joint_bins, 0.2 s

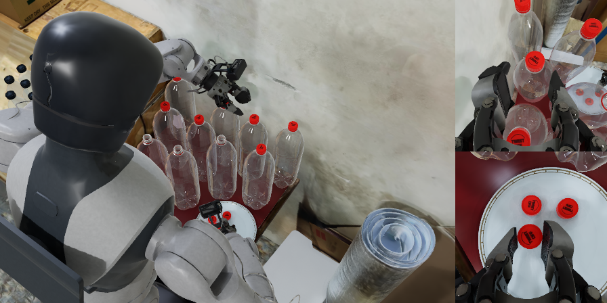R joints -88 -38 41 -107 -65 -5 18, 267 -99 45, 40 60 -69, 83 -55 0, 29. L joints 21 -65 -32 -71 26 -44 -37, 531 -26 353, 15 -85 -50, -98 -18 0, 43. Camera -210 -459 1356, 47 31 -82, 55 -83 0

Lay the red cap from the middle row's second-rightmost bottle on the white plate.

128 128 128 129 128 128 128 0 128 128 128 128 128 128 128 92
